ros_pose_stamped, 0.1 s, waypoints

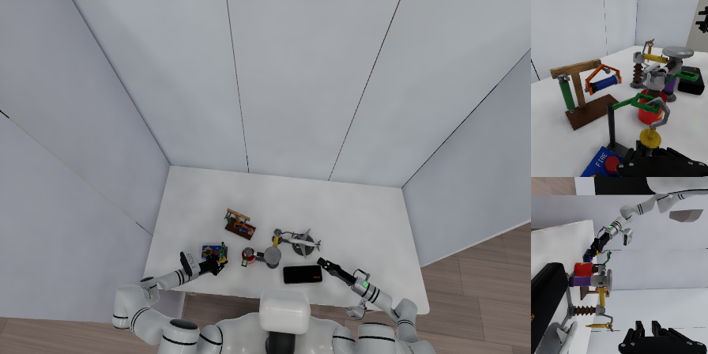R 262 -172 200, 53 85 2, 0 -2 100, 19. L 295 217 39, 42 -72 -55, -86 -50 -1, 14. Camera 27 21 1349, 46 1 -89, 1 -100 -1
right_pose: {position: {x: 0.2617, y: -0.1725, z: 0.2005}, orientation: {x: 0.199, y: 0.671, z: 0.687, w: 0.193}}
right_gripper: {position: 0.0192}
left_pose: {position: {x: 0.2955, y: 0.2168, z: 0.0389}, orientation: {x: 0.763, y: -0.441, z: 0.411, w: 0.233}}
left_gripper: {position: 0.0144}

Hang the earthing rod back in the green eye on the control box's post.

right_pose: {position: {x: 0.2624, y: -0.1728, z: 0.2002}, orientation: {x: 0.200, y: 0.675, z: 0.684, w: 0.192}}
right_gripper: {position: 0.0178}
left_pose: {position: {x: 0.2950, y: 0.2175, z: 0.0391}, orientation: {x: 0.763, y: -0.441, z: 0.411, w: 0.233}}
left_gripper: {position: 0.0340}
